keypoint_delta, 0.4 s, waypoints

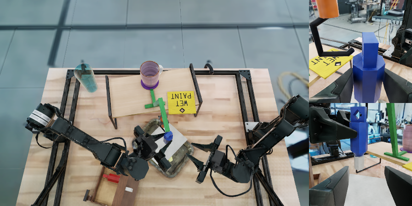R 129 852 204, -87 0 49, 49 0 87, 41. L 35 819 238, 76 20 62, 63 1 -78, 32. Camera 1072, -1 91 43, 100 1 0

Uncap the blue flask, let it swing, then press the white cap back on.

R500500500502500503498500496 L494502508493501511506501493
